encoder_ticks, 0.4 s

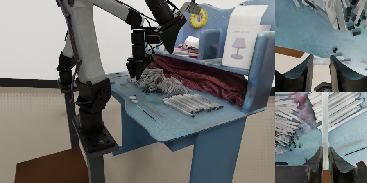R joints 19 82 81 -60 21 39, 315 -183 209, 54 -19 -82, -41 -91 -6, 8. L joints -38 111 85 -60 1 -67, 266 -2 65, 5 -5 -100, 49 -87 7, 24. Camera -100 -725 291, 43 83 -34, 89 -46 0
2263,2982,2970,1361,2285,2492,8,1617,3313,3016,1365,2057,1283,24

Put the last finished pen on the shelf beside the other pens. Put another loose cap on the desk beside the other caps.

2200,3047,3075,1460,2085,2255,0,1542,3411,3135,1318,2059,1380,0
